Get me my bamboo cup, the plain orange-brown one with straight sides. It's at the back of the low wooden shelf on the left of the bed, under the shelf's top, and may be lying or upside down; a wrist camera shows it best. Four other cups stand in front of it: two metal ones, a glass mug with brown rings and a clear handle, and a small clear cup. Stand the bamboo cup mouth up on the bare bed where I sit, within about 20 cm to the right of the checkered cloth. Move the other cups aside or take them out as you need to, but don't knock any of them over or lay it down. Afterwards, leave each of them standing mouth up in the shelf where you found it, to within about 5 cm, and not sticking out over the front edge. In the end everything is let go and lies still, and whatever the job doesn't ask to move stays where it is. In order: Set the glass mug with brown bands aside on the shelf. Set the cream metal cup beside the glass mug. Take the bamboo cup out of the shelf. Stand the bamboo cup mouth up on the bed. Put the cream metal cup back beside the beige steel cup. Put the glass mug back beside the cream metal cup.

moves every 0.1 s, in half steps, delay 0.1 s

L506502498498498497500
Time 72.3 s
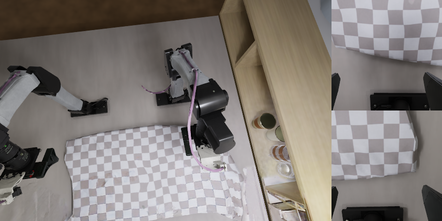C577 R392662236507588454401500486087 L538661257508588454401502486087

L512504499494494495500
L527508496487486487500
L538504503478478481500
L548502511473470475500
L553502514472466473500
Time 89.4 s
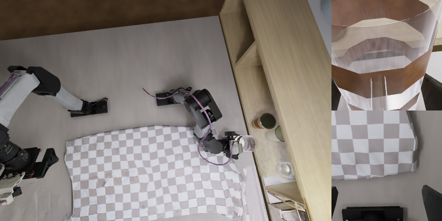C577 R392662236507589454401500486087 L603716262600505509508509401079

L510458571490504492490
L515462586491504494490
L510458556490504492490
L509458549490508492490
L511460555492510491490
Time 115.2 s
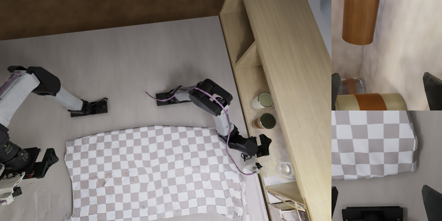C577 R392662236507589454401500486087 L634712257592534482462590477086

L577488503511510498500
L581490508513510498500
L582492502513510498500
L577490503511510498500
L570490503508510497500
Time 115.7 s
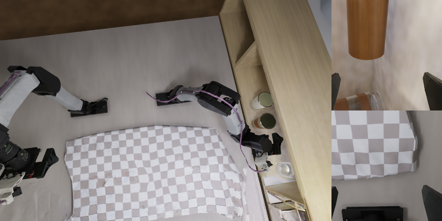C577 R392662236507589454401500486087 L648714261591537482460591486086

L559488501508510497500
L551488497506508498500
L543488495505506497500
L537488494503506498500
L532488497
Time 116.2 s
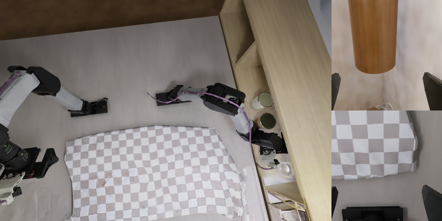C577 R392662236507589454401500486087 L656714262590539481459591493086

L530488499
L529488497501502497500
L528490498
L528490498501502497500
L523488499
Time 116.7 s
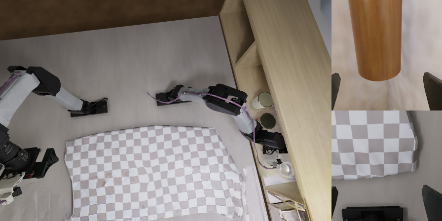C577 R392662236507589454401500486087 L660714263590540481459591496086

L518488498
L514488495
L511488495
L511488495
L511488495
L511488495
L511488495
L511488495
L511488495
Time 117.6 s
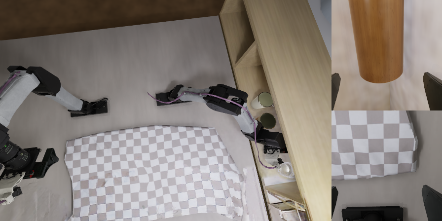C577 R392662236507589454401500486087 L661714263590539480459591497086

L508490497
L504496499
hold
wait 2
L508504502499500503495
L513506505498500504495
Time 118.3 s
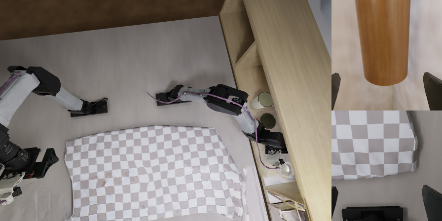C577 R392662236507589454401500486087 L663713263590539480459591496084

L528510512495500511495
L540514519492500517500
L551508521490498517500
L548502518487498513500
L534494503487500506500
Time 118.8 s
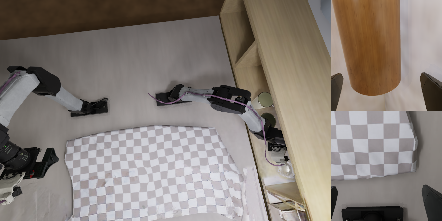C577 R392662236507589454401500486087 L670719267584551481448585496081

L528492498489502505500
L527492496491502504500
L529492500492500503500
L520488501493500500500
L516488501493500500500
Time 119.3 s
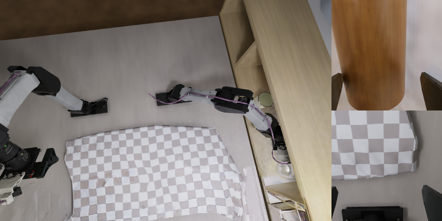C577 R392662236507589454401500486087 L675721268582554479444583493081

L516490501494500502500
L518492502494500502500
L518492502494500502500
L516494501492500503500
L514494503492500503500
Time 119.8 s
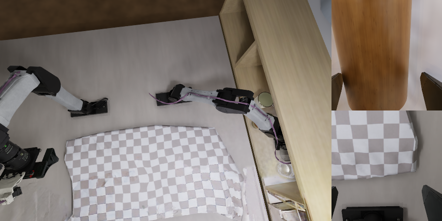C577 R392662236507589454401500486087 L678721268581554479443582493080

L508494502494500502500
L506494501494500502500
L504494502494500502500
L504494502494500502500
L504492502494500502500
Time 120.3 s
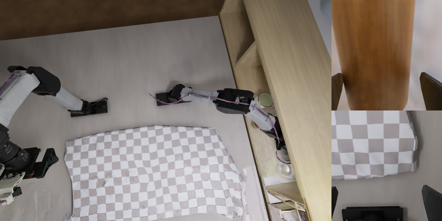C577 R392662236507589454401500486087 L678721268581555479443582493080

L504494502494500502500
L503494501494500502500
L503494501494500502500
L504492502494500502500
L504494502494500502500
L503492501494500502500
L503492501494500502500
L503494501492500503500
L508492502492500503500
L514492503494500502500
L517492503491500501500
L512492504491500501460
L511492505491500501460
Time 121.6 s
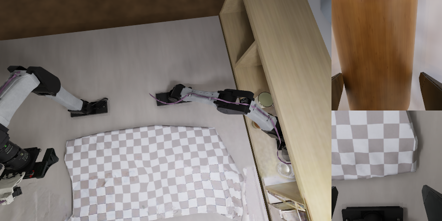C577 R392662236507589454401500486087 L680721268582554480444582494071

L502494506491500504460
L502494506491500504460
L502494506491500504460
L501494504491500504490
L502494506491500504490
L502494506491500504490
L502494506491500504490
L502494506491500504490
L502494506491500504490
L502494506491500504490
L502494506491500504490
L501494504491500504490
L502494506491500504490
L502494506491500504490
L502494506491500504490
L502494506491500504490
L498488504492500498490
L491482501492500496490
L475472495495500486490
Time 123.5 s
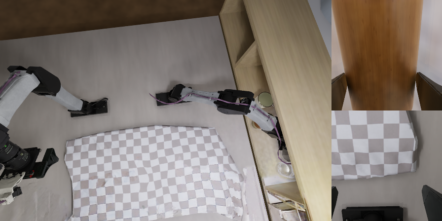C577 R392662236507589454401500486087 L680721268582554480444583494071

L460460488497500478490
L438452480502500474490
L420442472505500472490
L431442467504500478490
L427434465504500478490
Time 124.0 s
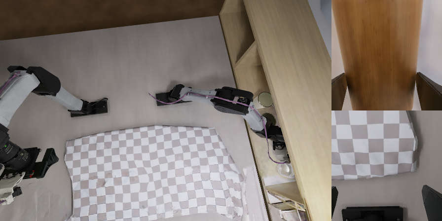C577 R392662236507589454401500486087 L671720265588542478456590494071

L425424471500496476490
L430422480500494476490
L424418477497494478490
L418418479495494479490
L415422483494492480490
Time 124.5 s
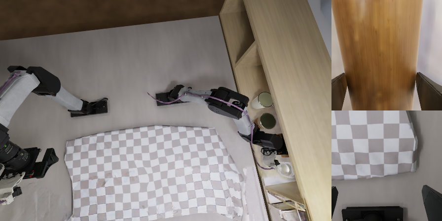C577 R392662236507589454401500486087 L656717259592533478465594495071

L413426479490494482490
L410430482488494486490
L408434483487494487490
L407434481484494487490
L406436479483496490490
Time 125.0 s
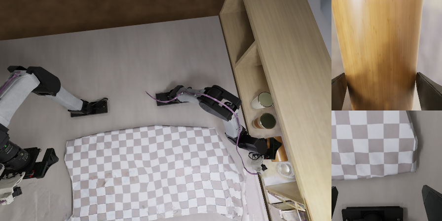C577 R392662236507589454401500486087 L641713253593529476469595493071

L406440479483496492490
L433442490484496491490
L433442490483498492490
L424446489481500494490
L410448482482502495490
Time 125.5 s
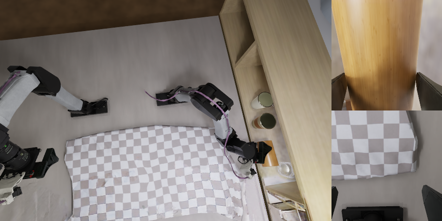C577 R392662236507589454401500486087 L625710248592528472468594489071

L427448482482502495490
L430450483482502495490
L425454486481504496490
L412458481482508498490
L429458485483506497490
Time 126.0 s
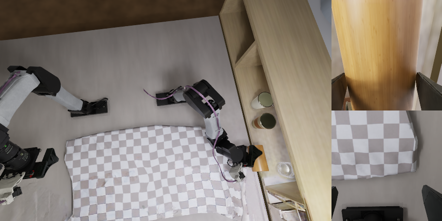C577 R392662236507589454401500486087 L613708242589527465466593486071

L431456484482508498490
L427460485480510499490
L414462477478516500490
L433464483482512498490
L433464480480516499490
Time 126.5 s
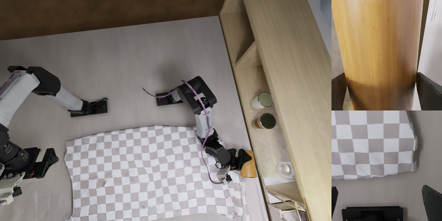C577 R392662236507589454401500486087 L599706235585526454463591483071

L428466476479520502490
L411466466478528503490
L405464461475530503490
L405466461475532503490
L406470462476532504490
